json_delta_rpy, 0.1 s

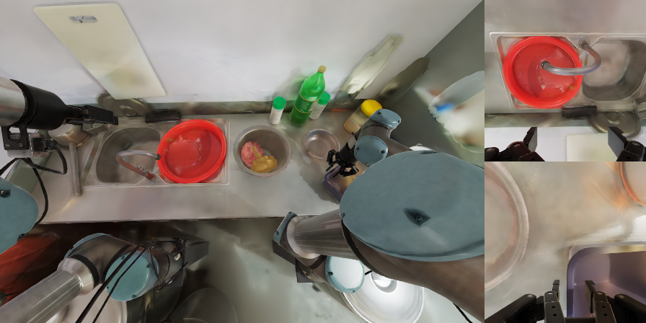R 352 -440 74, -23 10 -97, -84 -52 14, 36. L 381 360 430, 48 0 -88, 0 100 0, 87. Camera 102 -9 776, 41 -1 -91, -2 -100 0

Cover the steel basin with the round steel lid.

{"right": {"position": {"x": 2.7, "y": -1.1, "z": 14.7}}}
